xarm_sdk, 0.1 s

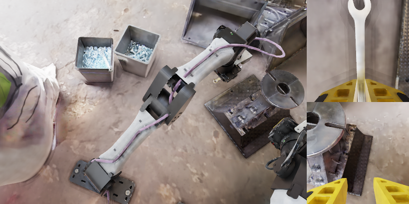R 280 -254 236, 64 -26 -72, -38 -93 0, 29. L 500 -84 35, 18 -22 -96, -55 -83 8, 8. Camera 17 30 785, 35 11 -93, 37 -93 3
right.set_servo_cartesian([280.1, -254.2, 236.0, 179.7, -43.8, -22.0])
right.set_gripper_position(264)
left.set_servo_cartesian([500.1, -83.6, 34.6, 175.1, -15.7, -32.5])
left.set_gripper_position(72)

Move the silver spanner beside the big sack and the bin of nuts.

right.set_servo_cartesian([280.0, -254.2, 236.1, 179.7, -43.8, -22.1])
right.set_gripper_position(273)
left.set_servo_cartesian([481.8, -66.2, 60.2, 174.9, -15.9, -32.5])
left.set_gripper_position(0)
